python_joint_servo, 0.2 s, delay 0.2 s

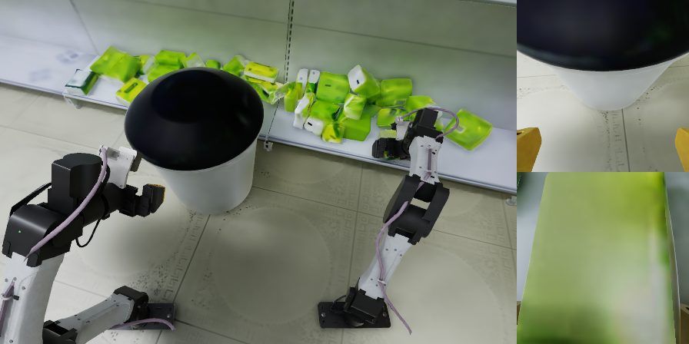R joints -25 123 111 -50 -12 -18, 493 -500 143, 51 0 -86, -6 -100 -4, 94. L joints -21 59 96 -76 0 0, 215 229 394, 74 -26 -62, -34 -94 -1, 88. Camera -160 -41 981, 57 0 -82, -1 -100 -1
right.servo_j([-0.433, 2.143, 1.940, -0.879, -0.203, -0.308])
right.gripper.move(0.094)
left.servo_j([-0.364, 1.026, 1.672, -1.325, -0.008, -0.002])
left.gripper.move(0.088)

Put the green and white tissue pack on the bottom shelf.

right.servo_j([-0.471, 1.898, 1.881, -1.005, -0.222, -0.344])
